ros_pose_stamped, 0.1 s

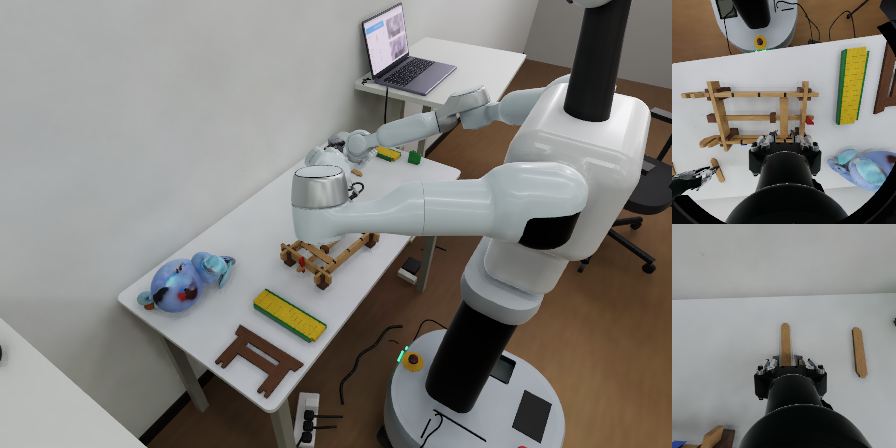R 713 -209 18, 49 -4 -87, -7 -100 0, 38. L 543 100 103, 24 -3 -97, 14 99 0, 31. Camera -2 800 962, 41 -62 -67, -84 -55 0
right_pose: {position: {x: 0.7135, y: -0.2089, z: 0.0176}, orientation: {x: 0.966, y: -0.032, z: 0.256, w: 0.010}}
right_gripper: {position: 0.0377}
left_pose: {position: {x: 0.5428, y: 0.1000, z: 0.1033}, orientation: {x: 0.070, y: 0.990, z: -0.006, w: 0.122}}
left_gripper: {position: 0.0307}

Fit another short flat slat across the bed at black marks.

right_pose: {position: {x: 0.7148, y: -0.2073, z: 0.0160}, orientation: {x: 0.966, y: -0.031, z: 0.257, w: 0.009}}
right_gripper: {position: 0.0383}
left_pose: {position: {x: 0.5438, y: 0.1009, z: 0.1115}, orientation: {x: 0.071, y: 0.990, z: -0.006, w: 0.124}}
left_gripper: {position: 0.0314}
